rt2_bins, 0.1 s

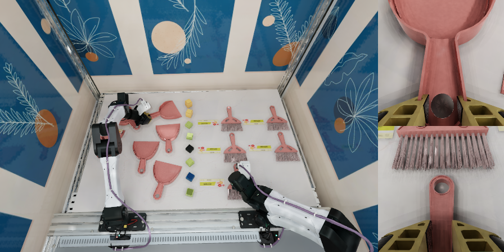R 195 -226 20, 72 -1 -69, -2 -100 0, 17. L 547 234 15, 29 -65 -70, -90 -43 2, 23. Camera -140 6 974, 55 0 -84, -2 -100 -1

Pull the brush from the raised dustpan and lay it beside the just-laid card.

0 128 128 128 128 128 128 255 128 128 128 128 128 128 255
